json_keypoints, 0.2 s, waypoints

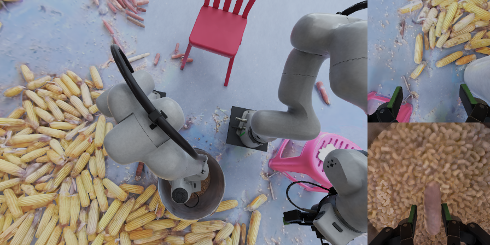R 318 -2 54, -13 6 -99, 46 89 -1, 44. L 348 386 503, 45 -1 -89, 0 -100 1, 91. Camera 212 -40 1145, -20 -4 -98, -21 98 0
{"right": {"points": [334.2, -9.3, 172.8, 303.2, -30.2, 54.3, 333.1, 26.6, 53.9]}, "left": {"points": [293.4, 387.7, 609.9, 347.9, 330.9, 503.7, 347.8, 441.7, 502.2]}}

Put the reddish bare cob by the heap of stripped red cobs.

{"right": {"points": [337.8, -5.0, 161.3, 309.0, -25.3, 42.3, 339.4, 30.9, 42.4]}}
